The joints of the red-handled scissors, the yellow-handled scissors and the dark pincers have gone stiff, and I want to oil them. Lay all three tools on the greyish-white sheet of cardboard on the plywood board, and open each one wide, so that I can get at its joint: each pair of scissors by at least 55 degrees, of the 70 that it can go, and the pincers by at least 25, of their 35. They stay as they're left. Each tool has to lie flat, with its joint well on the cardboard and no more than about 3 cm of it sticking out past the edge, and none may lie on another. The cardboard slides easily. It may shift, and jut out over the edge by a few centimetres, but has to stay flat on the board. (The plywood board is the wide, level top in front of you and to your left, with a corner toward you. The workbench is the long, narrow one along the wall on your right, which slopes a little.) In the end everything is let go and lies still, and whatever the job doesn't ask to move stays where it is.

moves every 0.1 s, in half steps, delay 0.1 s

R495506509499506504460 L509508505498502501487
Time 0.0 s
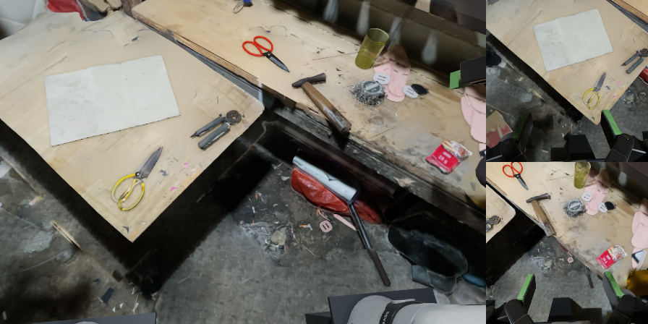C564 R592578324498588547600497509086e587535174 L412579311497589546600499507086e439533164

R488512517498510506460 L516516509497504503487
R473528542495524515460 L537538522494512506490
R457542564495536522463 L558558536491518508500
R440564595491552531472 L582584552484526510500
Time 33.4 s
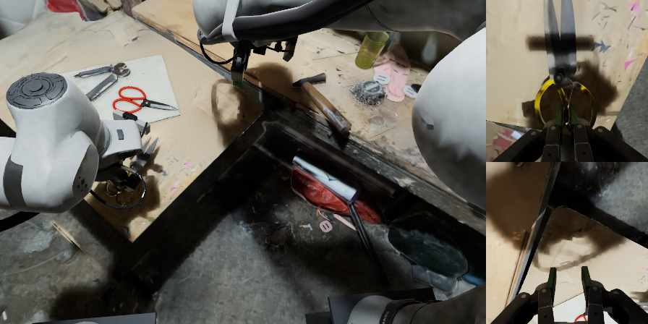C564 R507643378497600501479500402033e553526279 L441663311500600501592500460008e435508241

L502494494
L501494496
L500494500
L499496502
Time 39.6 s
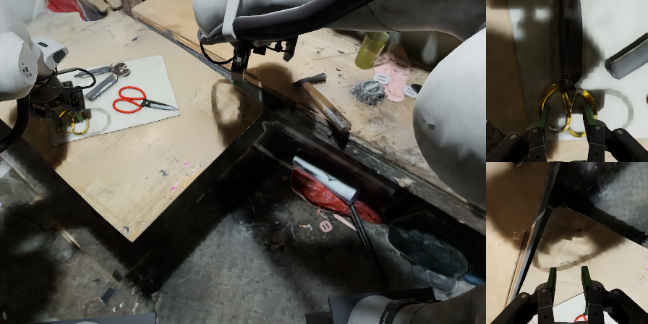C564 R507643378497600500479500402033e553526279 L396670360500600500594500535043e416526275

L502510501
L502506501
hold
hold
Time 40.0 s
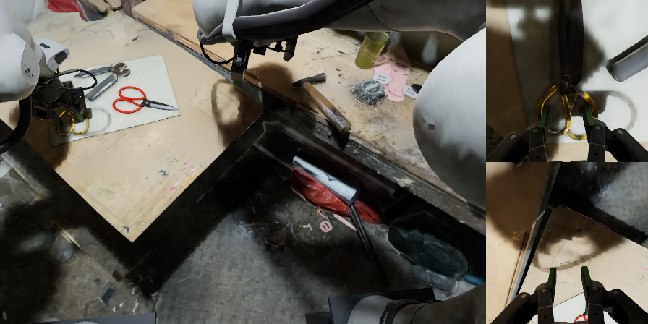C564 R507643378497600500479500402033e553526279 L396671360500600500594500535043e416527276

hold
hold
hold
hold
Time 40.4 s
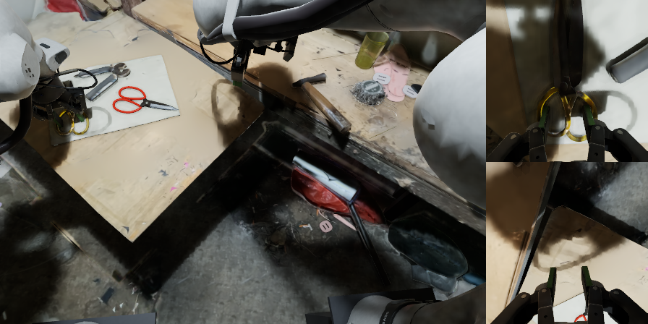C564 R507643378497600500479500402033e553526279 L396671360500600500593500536043e416527276

L501506498500500500540
L501514498500500500540
L501518498500500500540
L499520498500500500530
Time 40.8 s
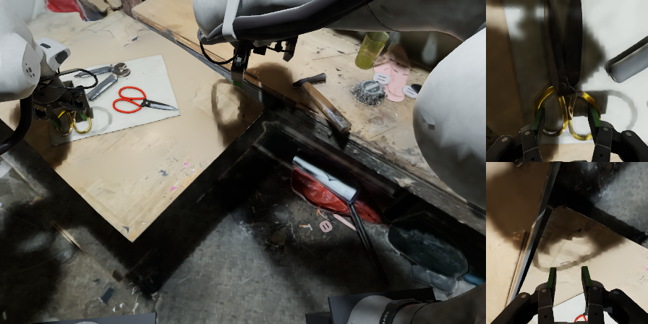C564 R507643378497600500479500402033e553526279 L397671360500600500593500536061e417527277

L494504498500500500521
L492490500502500501511
L494478500
L498470501
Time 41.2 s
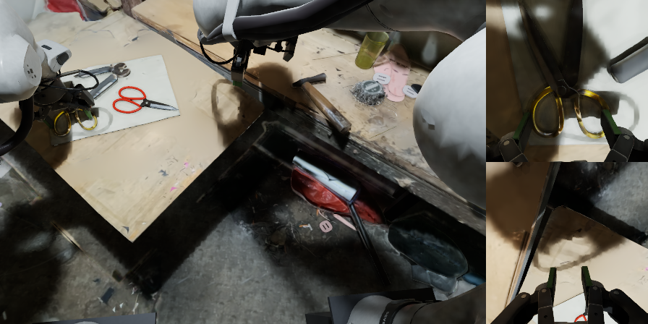C564 R507643378497600500479500402033e553526279 L396672360500600499593500536086e417528277

L499470498
L499470496
L500476494
L500482492
